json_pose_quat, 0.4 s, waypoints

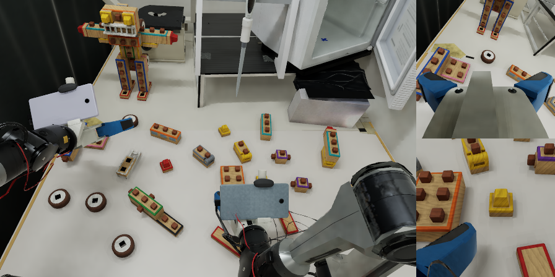R 250 -134 41, 87 2 -49, 1 -100 -2, 88. L 407 226 126, 82 -11 -56, 7 -96 29, 54. Camera -136 -16 705, 66 -5 -75, -3 -100 5
{"right": {"position": [0.250, -0.134, 0.041], "rotation": [0.009, -0.864, -0.001, -0.503], "gripper": 0.088}, "left": {"position": [0.407, 0.226, 0.126], "rotation": [0.113, 0.879, 0.097, 0.453], "gripper": 0.054}}

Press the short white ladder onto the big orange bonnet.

{"right": {"gripper": 0.089}, "left": {"position": [0.340, 0.197, 0.069], "rotation": [0.046, 0.945, -0.117, 0.304], "gripper": 0.053}}
